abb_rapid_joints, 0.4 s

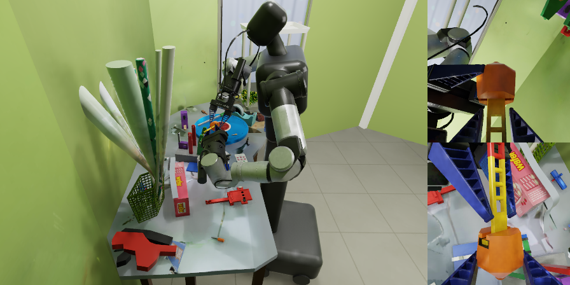R joints -68 -33 55 -137 -51 82 -69, 259 105 273, 24 62 -75, 97 -13 20, 44. L joints 12 55 -6 -104 153 68 -8, 261 149 285, 21 -98 3, 85 17 -49, 28. Camera 58 1124 886, 17 -81 -57, -98 -20 0
T_ROB_R: MoveAbsJ [-68.1,-33.3,54.6,-137.4,-50.7,82.5,-68.9], vmax, fine, tool0;
T_ROB_R: g_MoveTo 43.9;
T_ROB_L: MoveAbsJ [11.7,55.1,-6.4,-104.0,152.5,67.6,-8.5], vmax, fine, tool0;
T_ROB_L: g_MoveTo 28.3;

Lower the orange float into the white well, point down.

T_ROB_R: g_MoveTo 0.0;
T_ROB_L: MoveAbsJ [12.0,56.2,-5.1,-103.1,153.8,69.1,-8.6], vmax, fine, tool0;
T_ROB_L: g_MoveTo 42.5;
